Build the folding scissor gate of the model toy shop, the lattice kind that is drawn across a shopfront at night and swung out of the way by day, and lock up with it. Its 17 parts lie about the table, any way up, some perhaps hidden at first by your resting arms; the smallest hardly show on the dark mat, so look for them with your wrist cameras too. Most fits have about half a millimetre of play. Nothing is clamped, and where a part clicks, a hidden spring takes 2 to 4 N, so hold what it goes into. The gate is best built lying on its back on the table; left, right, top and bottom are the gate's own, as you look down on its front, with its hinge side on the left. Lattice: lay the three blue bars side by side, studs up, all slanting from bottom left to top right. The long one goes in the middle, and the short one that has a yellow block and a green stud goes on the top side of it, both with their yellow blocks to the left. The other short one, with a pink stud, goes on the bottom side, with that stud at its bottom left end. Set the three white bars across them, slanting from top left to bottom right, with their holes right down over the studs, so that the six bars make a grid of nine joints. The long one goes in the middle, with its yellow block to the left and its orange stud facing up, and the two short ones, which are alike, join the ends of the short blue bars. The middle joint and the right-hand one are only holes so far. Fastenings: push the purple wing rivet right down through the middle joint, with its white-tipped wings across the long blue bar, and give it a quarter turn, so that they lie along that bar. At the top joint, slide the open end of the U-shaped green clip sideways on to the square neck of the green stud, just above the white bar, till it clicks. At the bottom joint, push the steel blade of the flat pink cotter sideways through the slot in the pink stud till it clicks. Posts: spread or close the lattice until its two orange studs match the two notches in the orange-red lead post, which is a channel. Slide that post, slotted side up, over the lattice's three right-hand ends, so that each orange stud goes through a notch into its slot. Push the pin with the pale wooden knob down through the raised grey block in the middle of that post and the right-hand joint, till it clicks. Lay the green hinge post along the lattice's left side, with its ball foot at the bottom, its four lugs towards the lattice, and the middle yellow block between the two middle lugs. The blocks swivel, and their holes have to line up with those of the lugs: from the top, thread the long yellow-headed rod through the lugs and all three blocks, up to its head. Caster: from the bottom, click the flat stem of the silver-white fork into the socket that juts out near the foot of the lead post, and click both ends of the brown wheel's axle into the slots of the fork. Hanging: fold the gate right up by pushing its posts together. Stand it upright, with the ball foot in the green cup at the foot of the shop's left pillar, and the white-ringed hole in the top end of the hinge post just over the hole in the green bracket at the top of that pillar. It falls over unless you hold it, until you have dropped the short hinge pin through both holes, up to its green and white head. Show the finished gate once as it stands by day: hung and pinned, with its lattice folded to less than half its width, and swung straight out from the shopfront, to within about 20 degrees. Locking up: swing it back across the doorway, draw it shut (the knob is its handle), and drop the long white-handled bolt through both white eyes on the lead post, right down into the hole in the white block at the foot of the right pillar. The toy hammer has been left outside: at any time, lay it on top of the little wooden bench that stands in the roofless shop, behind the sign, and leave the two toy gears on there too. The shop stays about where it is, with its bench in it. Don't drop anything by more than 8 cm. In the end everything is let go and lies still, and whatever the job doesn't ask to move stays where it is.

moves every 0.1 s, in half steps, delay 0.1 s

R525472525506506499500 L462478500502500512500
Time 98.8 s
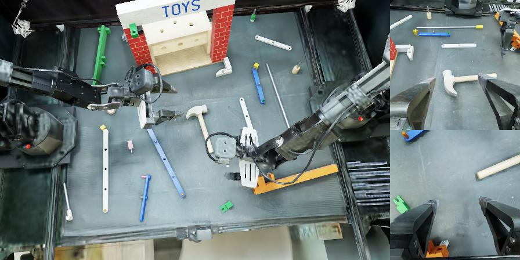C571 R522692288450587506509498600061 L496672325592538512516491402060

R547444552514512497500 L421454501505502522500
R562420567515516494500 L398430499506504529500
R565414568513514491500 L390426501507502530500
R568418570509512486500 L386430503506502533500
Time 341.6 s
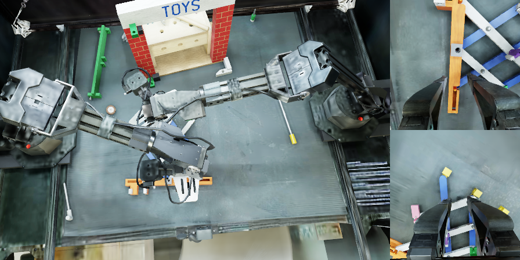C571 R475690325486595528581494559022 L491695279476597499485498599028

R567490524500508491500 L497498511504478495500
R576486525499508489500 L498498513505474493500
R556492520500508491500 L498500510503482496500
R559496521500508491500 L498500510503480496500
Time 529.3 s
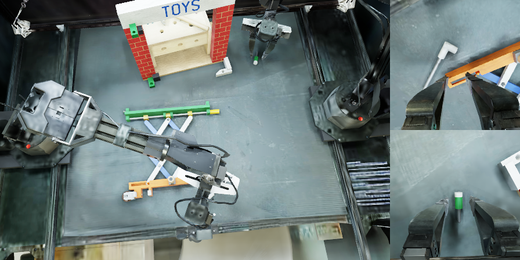C571 R553698377486589456403496523031 L508696277496600494402497521024

R498492496543498491500 L494442548493454490500
R498492496543498491500 L492446549494454489500
R500492496543498491505 L491448548494452488500
R498494496544498493505 L492450549494452488500
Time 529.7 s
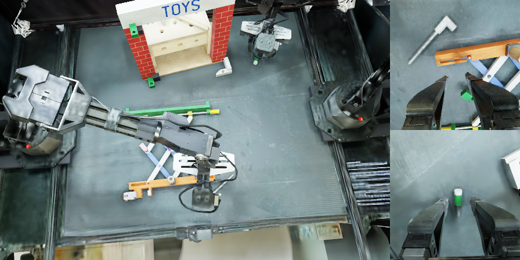C571 R553698378492598481402496522034 L506694284500600492400499493024

R499494498543498491505 L492454549494452488500
R499494498543496491500 L492456549494452489500
R501494497543496491500 L489460549494452489500
R498494496543496491500 L489462549494452489500
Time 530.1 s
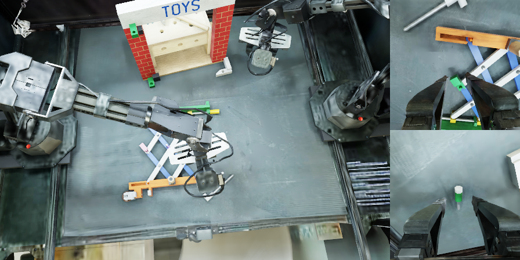C571 R553697378498600507402497520038 L503692292504600491407500464024

R499494498545496490500 L488464551494454488500
R499494498545494490500 L488466551494452488500
R499494498545494490500 L488466551494452489500
R499494498543494491500 L489466549496452488500
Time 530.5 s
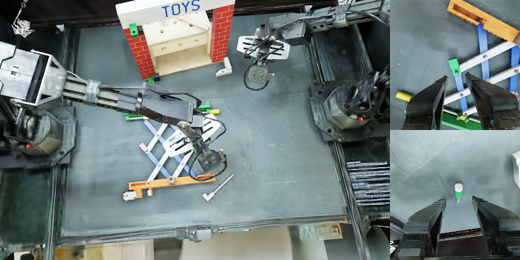C571 R553697378504594533402497520038 L500692300508599491421501439024

R500496500528494492500 L488468551496452488500
R503498501513496495500 L489468553496454488500
R505502502 L489468553496454488500
R507504501 L489468553496452488500
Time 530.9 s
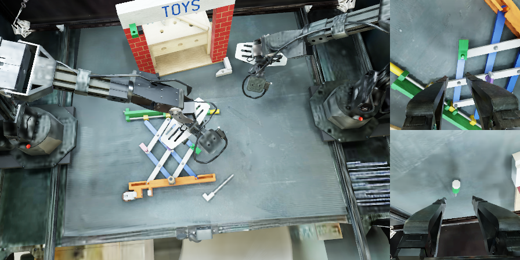C571 R553696378504590544401497517038 L497692308512599492441501419024

R506504499 L488468551497452490500
R506504499 L488470554497452490500
L488472554497452490500
L488472554499452489500
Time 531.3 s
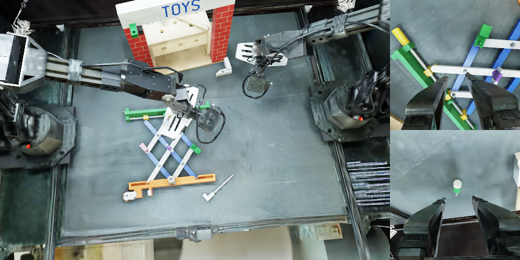C571 R553696378505590544402497517038 L494692316515599494467500406024

L488472556499454489500
L488472554497454490500
L489476553497452490500
L491480548499456489500
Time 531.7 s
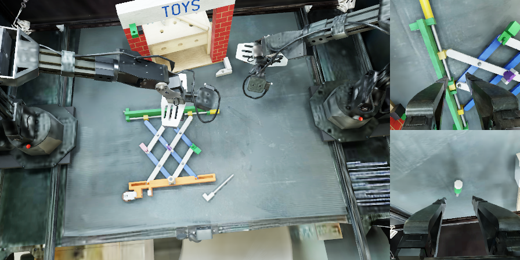C571 R553696378505590544402497517038 L491692324518598497495498400024

L495478534499470489500
L500482525500484491500
L503488519501490493500
L506486512501494493500
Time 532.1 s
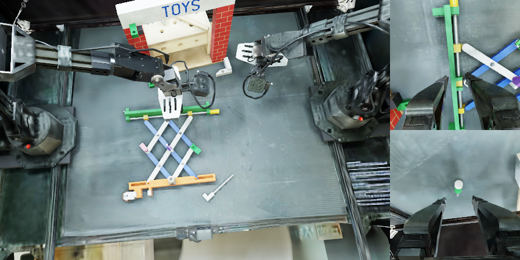C571 R553696378505590544402497517038 L490693328519598499508498400024

L506490511501496493500
L506494508502496495500
L505496506502496495500
L505498506
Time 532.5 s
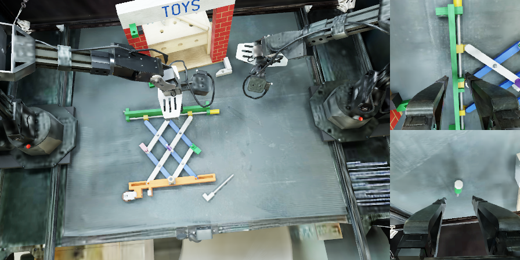C571 R554696378505590544402497517038 L490694329521598500509498400024

L505502504
L506502503
L505498504
L506494503
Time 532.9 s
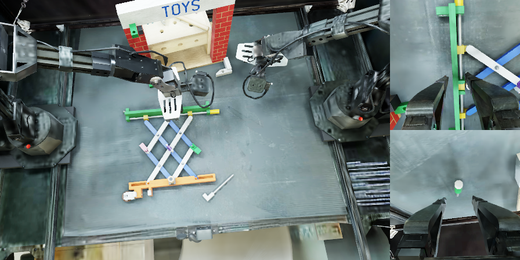C571 R554696378505590544402497517038 L490695329521598500510498400024

L505492504
L505492504
L505492504
L505492504
L505492504
L505492504
L505492504
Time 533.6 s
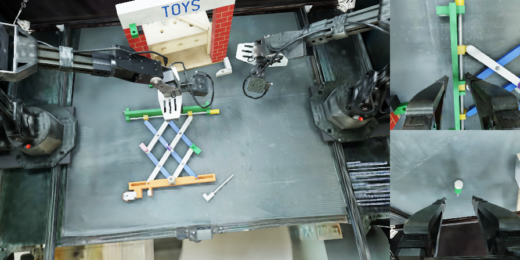C571 R554696378505590544402497517038 L490696329521598500510498401024

L505492504
L505492502
L505492502
L504492500
L504494500
L504494500
L502494499
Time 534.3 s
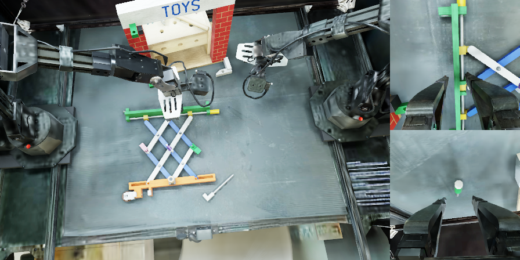C571 R554696378505590544402497517038 L490695330522598500511498401024

hold
hold
hold
hold
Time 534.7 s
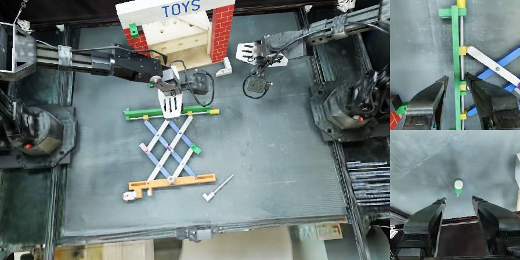C571 R554696378505590544402497517038 L491695330522597501511498401024

R500508500486502503500 L502516499
R499514503473504505500 L502528499498502501500
R498512510474506507500 L502532499
R498512513485506506500 L496538500
R495514507496504505500 L493540499
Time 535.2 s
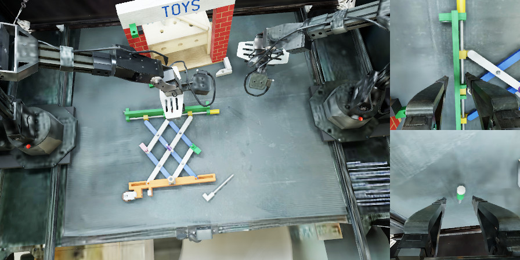C571 R554699378505595532402499518038 L492696330524597501510498401024

R492514506 L491542500
R495510507 L488536499
R498512505 L486530498498502505500
R500514504 L484526499499502507500
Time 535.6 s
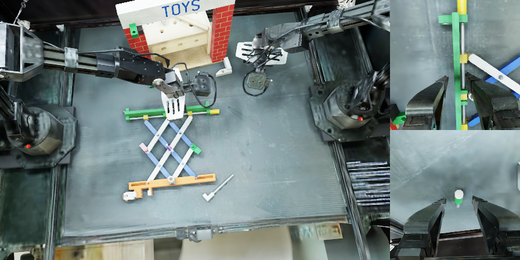C571 R553701378504595532402498518038 L493698330525597501510498401024

R502516504 L484526499499502507500
R502514504 L484526499499502507500
R502508504 L484526499499500507500
R502504504 L488518499
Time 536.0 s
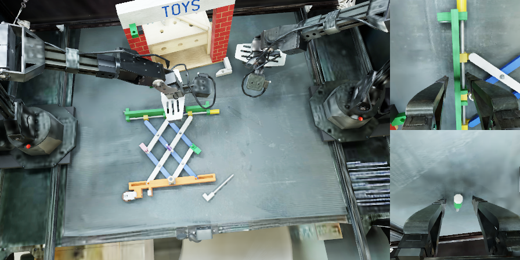C571 R553703378503595532402497518038 L492700330523597500510498401024

R504502503 L493510499
R504502503 L497506499
R504500503
R503500505
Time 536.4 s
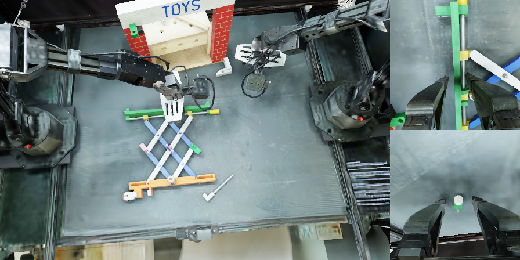C571 R553704378503595532402497518038 L491701330522598500510498401024

R502500504500502500469 L500500500500500500476
R501500502500500500469 L500498500500500500476
R500500500500500500481 L500498500500500500488
R500500500500500500495 L500498500500500500492
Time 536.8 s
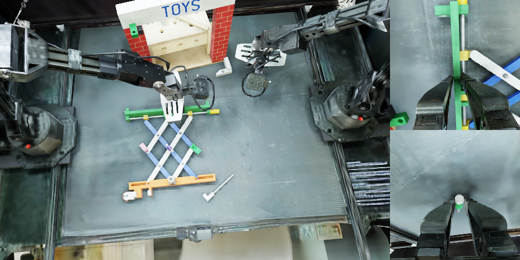C571 R553704378504595532402497519012 L491702330522598500510498401009

R500500500500500500495 L500498500500500500491
L500500500500500500491
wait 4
L501500481
L504500464
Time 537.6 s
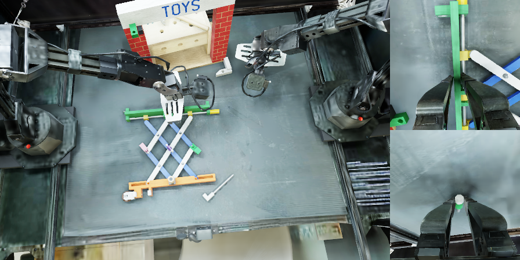C571 R553704378504595532402497519012 L491702330522598500510498401009

L505500450
L507498435
L507498427
L507498427499506498492
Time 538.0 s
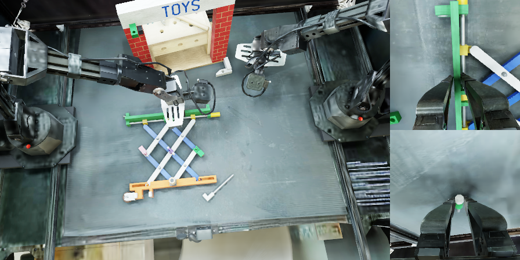C571 R553704378504595532402497519012 L492702324522598501512499401009

L507498431
L507498431
L507496431
L504500430
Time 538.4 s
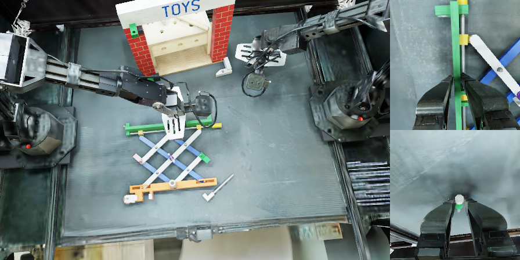C571 R553704378504595532402497519012 L493701315522597501511499401009

L504500435
L506498438
L507498440
L509498435
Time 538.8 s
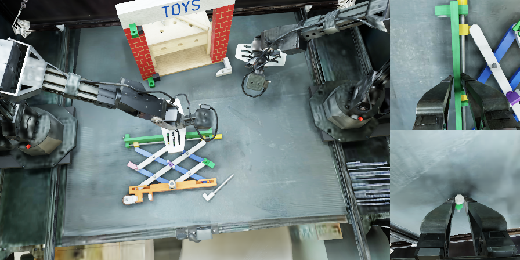C571 R553704378504595532402497519012 L493701307522598501511499401009

L510498436
L510498441
L508498451
L507498462
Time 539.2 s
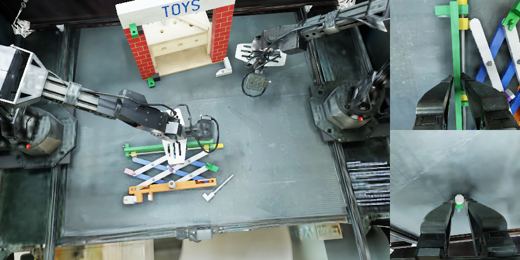C571 R553704378504595532402497519012 L494701300522598501511499401009

L507498465
L507500465
L506500463
L506498463
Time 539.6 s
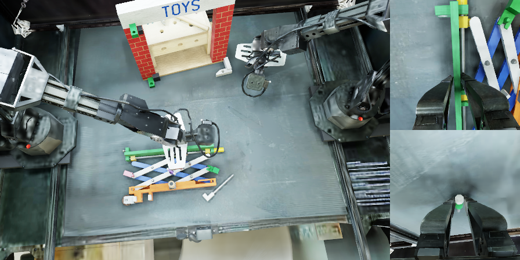C571 R553704378504595532402497519012 L494701297522598501511499401009

L506498463
L506498463
L505500470
L505498475
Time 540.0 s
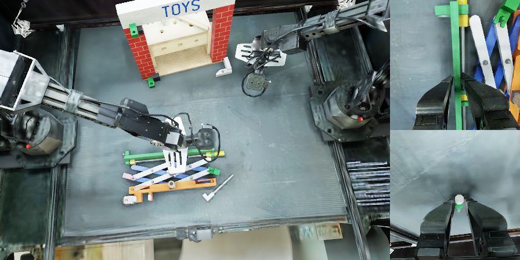C571 R553704378504595532402497519012 L494701294522598501510499401009

L505498479
L505498479
L505498479
L505498479
L505498484
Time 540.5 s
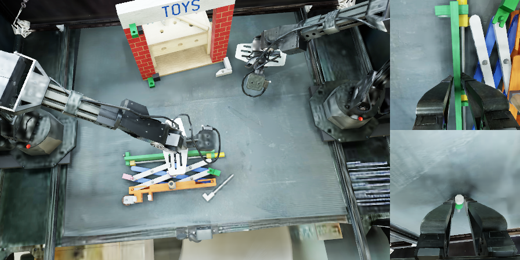C571 R553704378504595532402497519012 L494701293522598501510499400009

L503498489
L501500497
hold
hold
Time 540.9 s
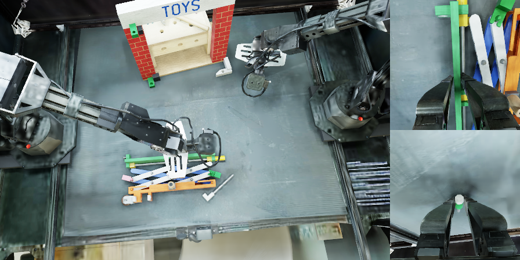C571 R553704378504595532402497519012 L495701292522598500509498400009

hold
R500478500 L501488502
R500456500 L501476502
R492414497 L502446508496500488491
R480382497 L503422514494500476491
R469398492501506515490 L501404524491496466491
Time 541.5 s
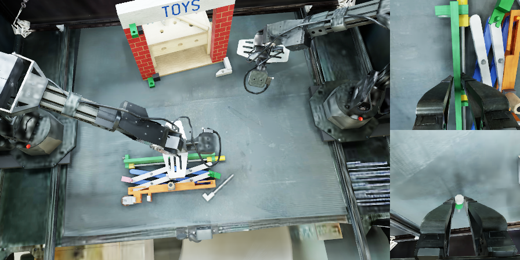C571 R554693378505595532402499520012 L495697291526597498509496400009

R463428485500510525490 L496404531490494464491
R459456481498514535490 L495416539490488464491
R458468484499518541490 L494430541490486464491
R456478480497520542490 L493440542490486464491
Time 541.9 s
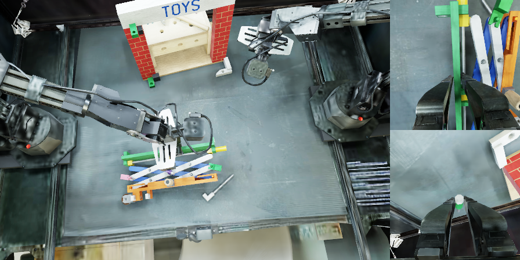C571 R549684377492595531406483529012 L495683294544590495511488401009

R457484478494518541490 L490444541489484465491
R455490474492518540490 L489446544493488465491
R450490474492518540490 L489448544497492463491
R447490471489520540490 L487450545501496463491
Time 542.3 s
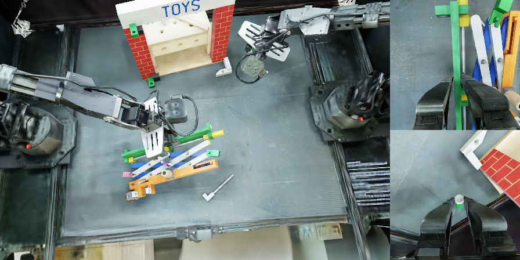C571 R542683374475592530417463543012 L493675299561579493514481403009

R446492470487520540490 L487450545504496464491
R446492470486520539490 L486454546504496464491
R445490468485520540490 L484454547506496463491
R445490468484520538490 L483456550506492463491
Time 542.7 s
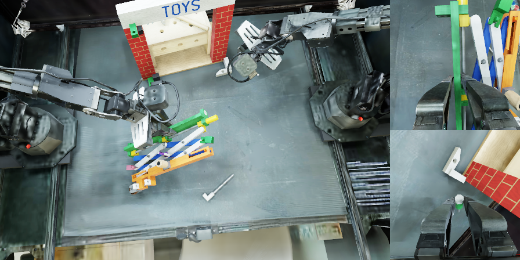C571 R534682370459587527434451557012 L491668304576565495510481402009

R443490469482520539490 L483458550505492466491
R445492468481520537490 L483460550505490466491
R445496468480520535490 L481462550505490466491
R444496466479518533490 L479462550506488463491
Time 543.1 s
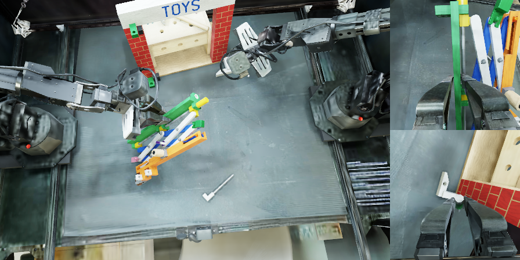C571 R525681366444579525454446571012 L489662311587550500511480403009

R444496466477518534490 L479462550506488463492
R445494468476520535490 L477466551504484464491
R445494468475520534490 L475470551502484465491
R444494466475520534490 L473474552505486466492
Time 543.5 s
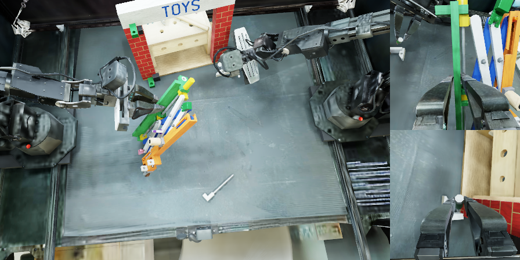C571 R517681362433571522474450583012 L485656318595531507513480403009

R444494466474518532490 L473474552507486467492
R443492469474518532490 L473476552509488466492
R445494468474518532490 L472480551509488466492
R442488467475516534490 L469486552507488467492
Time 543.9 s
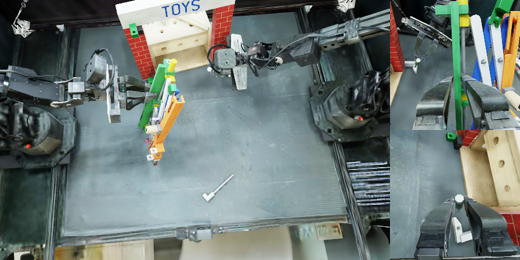C571 R509681358424562521494461592012 L481651326598511514515482403009

R440488468473518534490 L468494551507488469492
R439486466473516534490 L467494549511488469492
R438484467473516534490 L467494549516488471492
R436480468473516534490 L465498550519488472492
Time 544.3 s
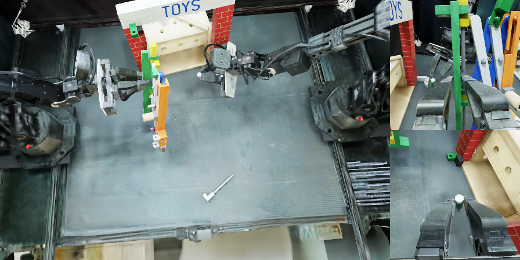C571 R501681353417551521510478597012 L477648333598491519518485403009

R438482467471516535490 L463500551522486473492
R448500473477512530490 L469504544517490484492
R458514477484508522490 L476508533512494494491
R467520481490506516490 L484512526507494501492
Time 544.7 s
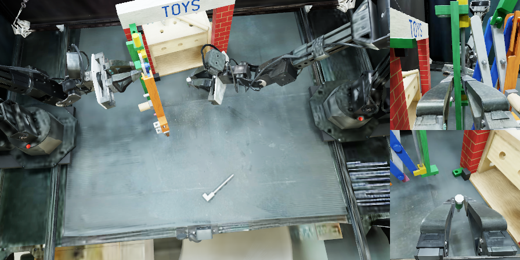C571 R493684350412542522522495598012 L473647340595477523522493403009

R474508484495502512490 L487510518505496502492
R480496488498500510490 L488510520506496503492
R484484490499500507490 L486508525508496503492
R485482490499498507490 L487506527508494503492
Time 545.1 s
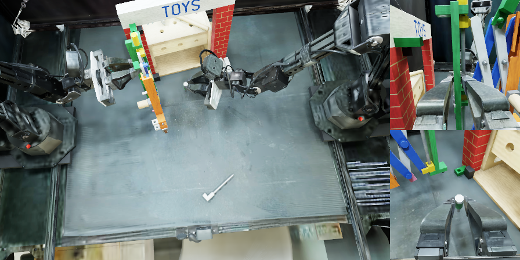C571 R492687350411540523524497597012 L472648342595478522522497403009

R485480488499498507490 L491504521505496502492
R488482490501498506490 L492502520
R488482490501498506490 L491502523
R491486491 L492502527
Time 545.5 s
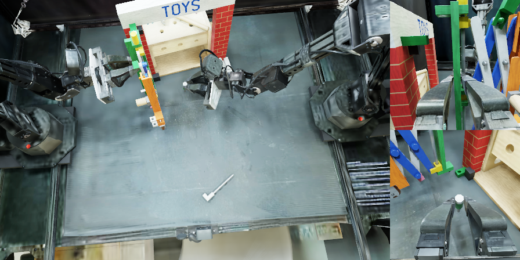C571 R491686349411539522523498597012 L471649345595479522523500403009

R493490495 L492502527
R496494497 L494502519
R499496498 L493500513
L495500507
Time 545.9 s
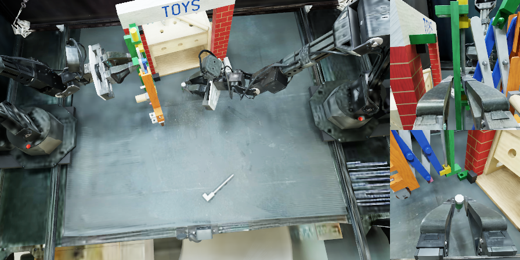C571 R490685348410538522523498597012 L470650347595479522523501403009

L494500510
L494498510
L494500510
L496500509
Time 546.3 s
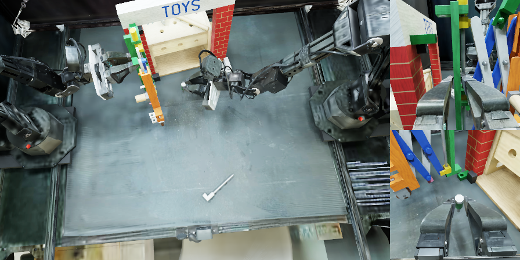C571 R490685348410538522523498597012 L470649347595478523524500403009

L498500505
hold
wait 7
L498504505
L497506511
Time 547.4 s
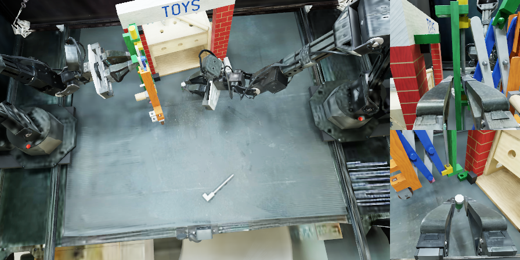C571 R490685348410538522523498597012 L470649348595478523524500403009

L496506513
L494504514497500499492
L494506514
L495506512
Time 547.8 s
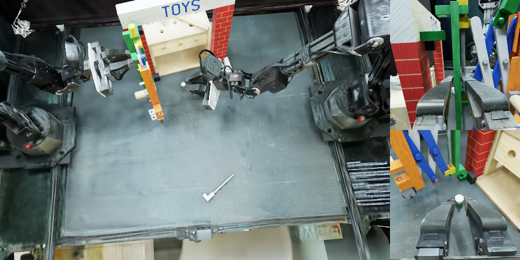C571 R490685348410538522523498597012 L469650350595478524524499403009

L497502508
hold
hold
hold
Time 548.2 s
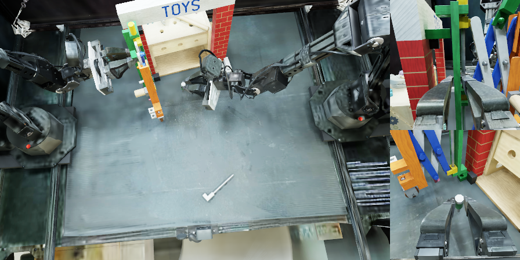C571 R490685348410538522523498597012 L469651351595478524524499403009

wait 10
L500506500
L498512501
L498516501
L497516499
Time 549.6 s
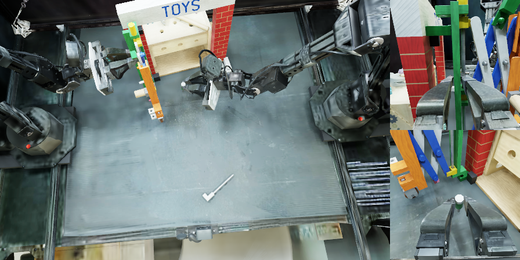C571 R490685348410538522523498597012 L469652352595478524524498403009

L499516498
L499514498
L499510498
L499506498
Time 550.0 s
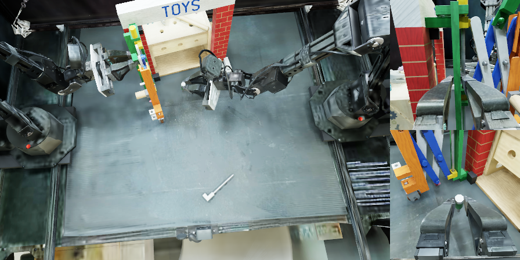C571 R490685348410538522523498597012 L469654352595478524524498403009

hold
hold
hold
hold
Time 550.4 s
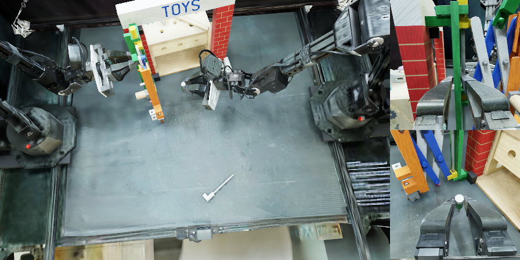C571 R490685348410538522523498597012 L469654352595478524524498403009

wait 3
R500456500499494498490
R500412500498490496490
R501382502499488494490
R498376510499488494490
R497374511500494496490
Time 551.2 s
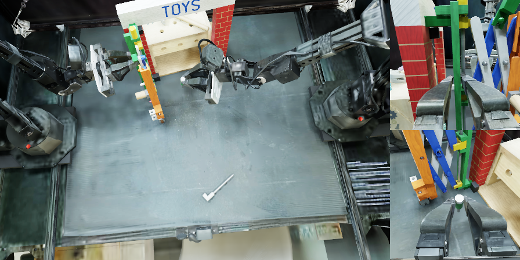C571 R490668346410541514515499599012 L469654352595478524524498403009

R494374514503498496490
R491372514501500497490
R490372515500502496490
R483374523498502496490
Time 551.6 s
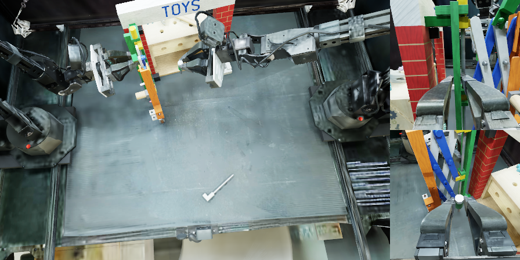C571 R490647346411543512513498599012 L469654352595478524524499403009

R475376529498498496490
R461388543497488499490
R468422537496488500490
R460432544492482502490
